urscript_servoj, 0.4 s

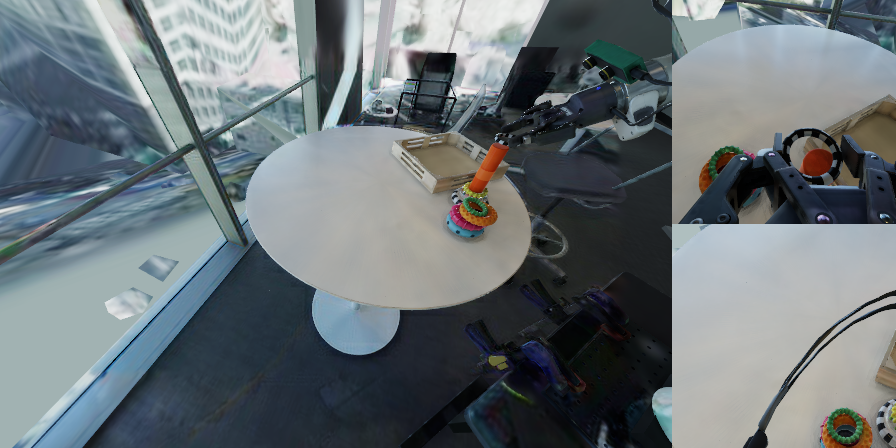R joints -20 2 -9 -134 74 122 52, 549 -112 227, 57 61 -56, 75 -66 4, 59. Camera 279 510 466, 60 -34 -72, -47 -88 2
servoj([-0.3486, 0.0406, -0.1635, -2.3429, 1.2828, 2.1360, 0.9024])
rq_move(84)

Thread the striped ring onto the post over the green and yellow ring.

servoj([-0.3553, 0.1053, -0.1693, -2.2640, 1.2327, 2.0922, 0.9498])
rq_move(123)
